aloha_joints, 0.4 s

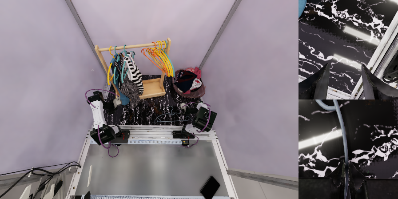R joints -30 84 39 -54 -41 -108, 209 -323 29, 22 63 -75, 96 -29 4, 5. L joints 24 65 65 -88 29 93, 173 333 180, 24 -43 -87, -92 -38 -7, 45. Camera -180 12 952, 52 1 -86, 1 -100 -1
[0.424, 1.140, 1.141, -1.543, 0.507, 1.625, 0.53, -0.516, 1.467, 0.687, -0.950, -0.713, -1.880, 0.06]

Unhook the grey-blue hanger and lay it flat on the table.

[0.424, 1.140, 1.141, -1.543, 0.507, 1.625, 0.52, -0.521, 1.481, 0.646, -0.955, -0.743, -1.884, 0.00]
